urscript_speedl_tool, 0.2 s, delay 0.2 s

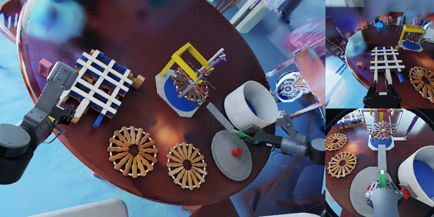R 686 610 363, -52 75 40, 61 0 79, 22. L 10 608 318, 27 62 74, 94 0 -34, 34. Camera 697, 40 77 49, 89 -46 0

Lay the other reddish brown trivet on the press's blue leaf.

speedl(in_tool([0.000, 0.000, 0.000, 0.00, 0.00, 0.00]), a=5) # right
rq_move(255) # right
speedl(in_tool([-0.004, -0.022, 0.015, -0.02, -0.08, -0.02]), a=5) # left
rq_move(131) # left
